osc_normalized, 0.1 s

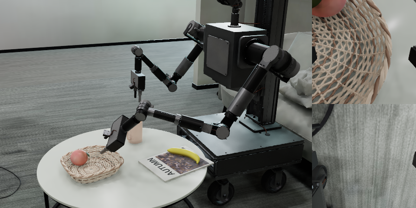R 403 -416 120, 4 0 -100, 1 -100 0, 82. L 730 108 96, 44 -60 -67, -42 -80 43, 82. Camera 1035 1678 878, -32 -88 -34, -94 34 0

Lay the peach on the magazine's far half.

[0.000, 0.000, 0.000, 0.000, 0.000, 0.000, -0.98, 0.102, 0.022, -0.013, -0.026, -0.069, 0.056, -1.00]
